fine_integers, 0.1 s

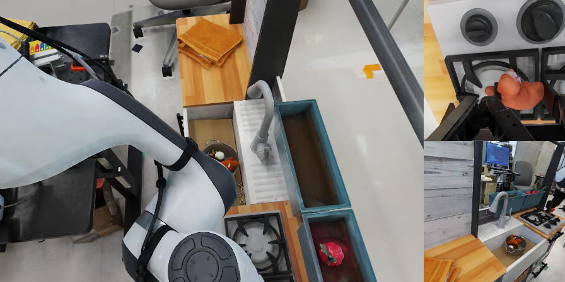R 651 -408 78, 20 -13 -97, 9 99 -12, 50. Camera 589 -370 701, 2 45 -89, 100 -6 -1
65125,-40778,7833,1074,29221,-1849,4967

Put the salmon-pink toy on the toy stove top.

65130,-40751,7804,1048,29224,-1847,7190
